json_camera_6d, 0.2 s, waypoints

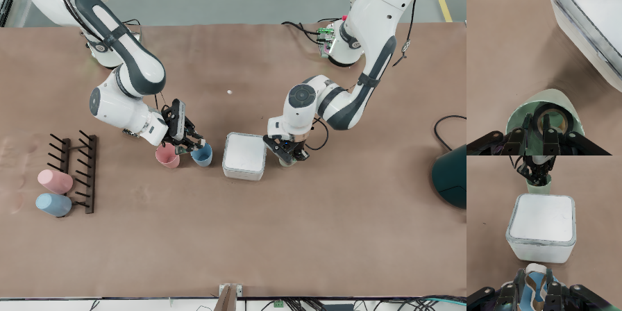R -118 -44 942, 65 26 71, 0 94 -34, 26. L 216 -1 1029, 12 44 89, -65 -65 40, 14. Camera 1054, -2 -35 -94
{"right": {"position": [-0.118, -0.044, 0.942], "rotation": [0.758, -0.223, -0.614, -0.003, 0.939, -0.345], "gripper": 0.026}, "left": {"position": [0.216, -0.001, 1.029], "rotation": [-0.755, 0.623, -0.207, -0.646, -0.648, 0.404], "gripper": 0.014}}

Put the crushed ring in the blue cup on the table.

{"right": {"position": [-0.117, -0.034, 0.970], "rotation": [0.756, -0.220, -0.616, -0.004, 0.940, -0.341], "gripper": 0.000}, "left": {"position": [0.215, -0.010, 1.006], "rotation": [-0.756, 0.621, -0.208, -0.645, -0.651, 0.401], "gripper": 0.021}}
